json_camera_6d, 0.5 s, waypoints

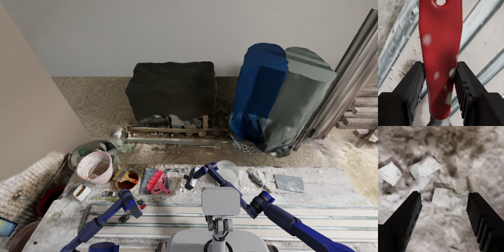R -13 418 1356, -38 50 77, 33 -71 63, 36. L -334 543 1185, 6 65 76, 57 60 -56, 22. Camera 1318, -2 -68 -74
{"right": {"position": [-0.013, 0.418, 1.356], "rotation": [-0.861, -0.498, -0.102, 0.335, -0.705, 0.625], "gripper": 0.036}, "left": {"position": [-0.334, 0.543, 1.185], "rotation": [0.819, -0.468, 0.333, 0.571, 0.599, -0.562], "gripper": 0.022}}

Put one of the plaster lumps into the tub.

{"right": {"position": [-0.017, 0.434, 1.373], "rotation": [-0.857, -0.505, -0.100, 0.343, -0.704, 0.622], "gripper": 0.034}, "left": {"position": [-0.334, 0.543, 1.186], "rotation": [0.820, -0.466, 0.332, 0.569, 0.599, -0.563], "gripper": 0.000}}
